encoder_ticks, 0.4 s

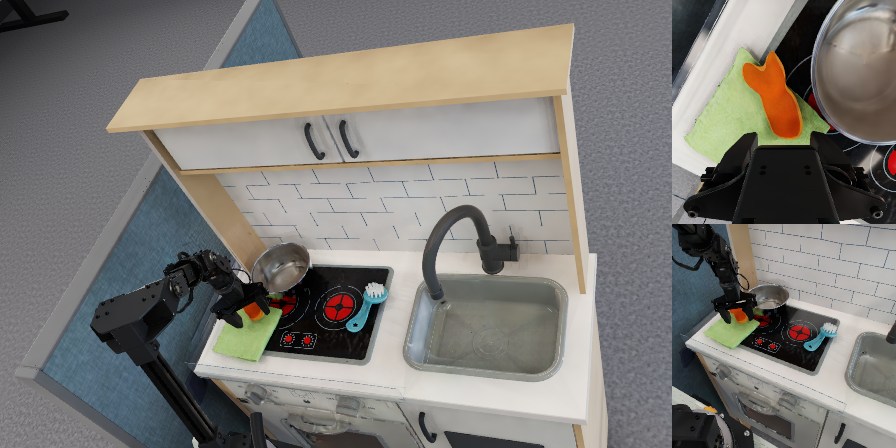R joints 30 15 25 -3 48 -6, 274 155 46, 5 -1 -100, 62 -78 4, 44. Camera -162 -514 886, 54 48 -70, 34 -88 -34
2394,2220,2327,2013,2596,1976,44

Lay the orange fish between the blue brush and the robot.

2400,2241,2336,2007,2567,1991,43
